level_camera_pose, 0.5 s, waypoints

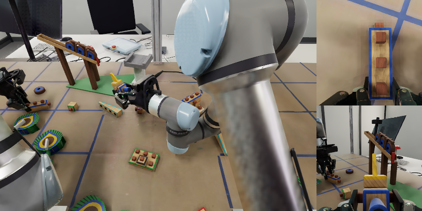R -148 409 554, -78 11 62, 62 -3 79, 53. L -619 566 625, 24 97 9, 34 0 -94, 32. Camera 587, 0 67 75, 100 1 0
R463602389422511562562497579053 L345641406524597509534500406032

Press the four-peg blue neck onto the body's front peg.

R463602389422511562562497579014 L346637406524597509534500406000
